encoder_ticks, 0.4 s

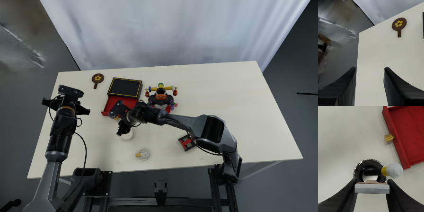R joints 66 113 -94 -4 45 8, 230 154 173, 27 42 -87, 85 -52 1, 33. L joints -2 50 -46 33 42 -1, 269 361 322, 80 34 -50, 0 -83 -56, 31. Camera -161 4 934, 53 -2 -85, -5 -100 -1
2795,3337,980,2005,2559,2135,33,2031,2611,1520,2425,2526,2035,31

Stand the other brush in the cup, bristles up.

2797,3347,1012,2003,2514,2148,21,2031,2611,1520,2425,2526,2035,31
